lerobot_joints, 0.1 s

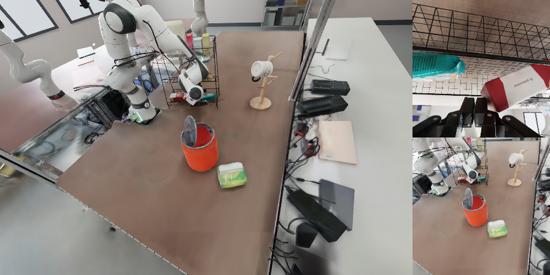R joints 6 17 8 -141 65 116 24, 312 300 94, -40 77 -50, -88 -47 -1, 0. Camera 851 -610 748, -33 56 -76, 91 39 -11
{"j1.pos": 6.3, "j2.pos": 17.1, "j3.pos": 8.3, "j4.pos": -141.3, "j5.pos": 64.8, "j6.pos": 115.7, "j7.pos": 24.1, "grip.pos": 1}

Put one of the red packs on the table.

{"j1.pos": 3.8, "j2.pos": 14.5, "j3.pos": 7.4, "j4.pos": -143.0, "j5.pos": 63.5, "j6.pos": 108.7, "j7.pos": 23.8, "grip.pos": 1}
